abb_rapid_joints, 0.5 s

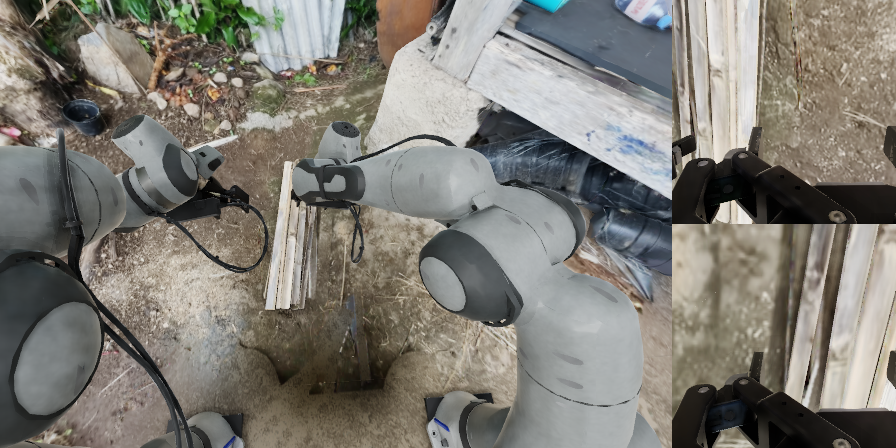R joints 20 43 7 -94 16 142 13, 622 42 37, -1 27 -96, 0 96 27, 88. L joints -12 14 12 -126 -28 136 22, 552 259 127, 0 -28 -96, 0 96 -28, 87. Camera 130 26 838, 47 -7 -88, -7 -100 4
T_ROB_R: MoveAbsJ [20.3,43.4,7.0,-93.9,16.2,141.8,13.4], vmax, fine, tool0;
T_ROB_R: g_MoveTo 87.6;
T_ROB_L: MoveAbsJ [-11.8,14.1,12.0,-125.7,-28.2,135.7,21.8], vmax, fine, tool0;
T_ROB_L: g_MoveTo 87.2;

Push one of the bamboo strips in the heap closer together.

T_ROB_R: MoveAbsJ [22.2,46.4,7.0,-92.8,16.2,144.4,14.8], vmax, fine, tool0;
